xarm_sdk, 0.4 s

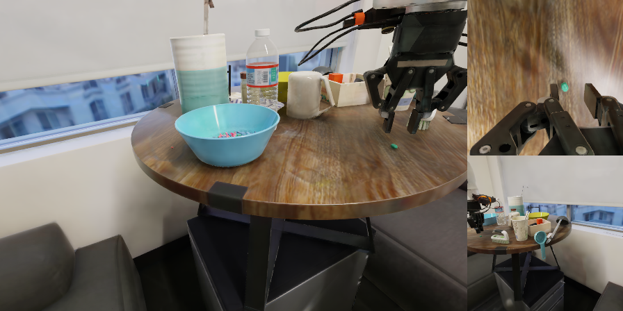R 343 61 40, 0 -2 -100, -77 -64 1, 30. Camera 197 490 193, 74 -48 -47, -57 -82 -6
arm.set_servo_cartesian([342.8, 61.2, 40.2, 179.3, -1.2, -50.5])
arm.set_gripper_position(301)

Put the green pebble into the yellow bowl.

arm.set_servo_cartesian([343.8, 66.4, 39.3, 179.7, 0.3, -50.2])
arm.set_gripper_position(299)
